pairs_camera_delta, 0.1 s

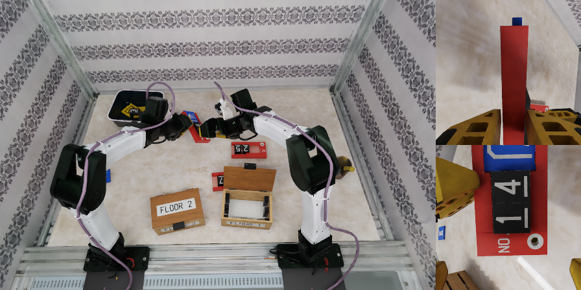R -26 -39 953, -76 24 60, 62 1 78, 90. L -111 -71 974, 55 -12 83, 65 -56 -51, 16. Camera 893, -3 -56 -83

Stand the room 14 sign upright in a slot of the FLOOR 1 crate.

R: position x=-19 y=+1 z=+17 rotation rx=+1.3 ry=+0.1 rz=+0.4 grip=+1 | L: grip=-16
